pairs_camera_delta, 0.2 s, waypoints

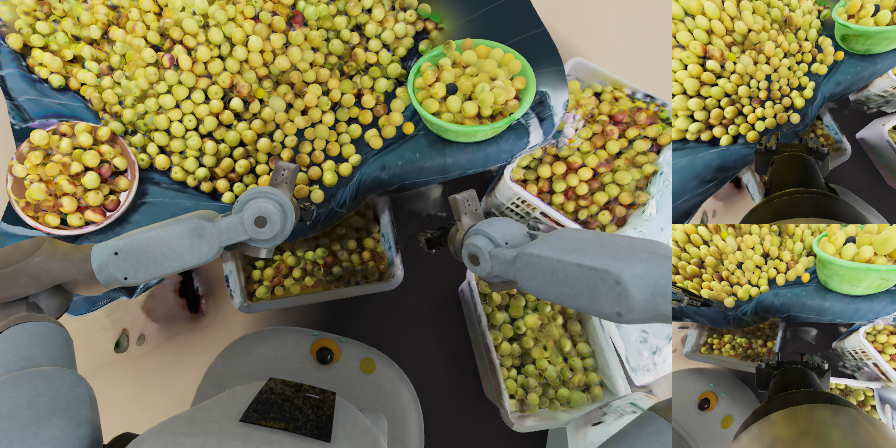R 200 18 963, -14 -6 99, 94 -31 11, 42. L -78 -38 976, 11 -9 99, 95 29 -8, 41. Camera 1357, 0 -24 -97

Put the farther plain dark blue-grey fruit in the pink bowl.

R: position x=+0 y=+1 z=+0 rotation rx=+0.1 ry=-0.1 rz=-0.2 grip=+1 | L: position x=+3 y=+0 z=+2 rotation rx=+0.0 ry=-0.1 rz=+0.0 grip=-1
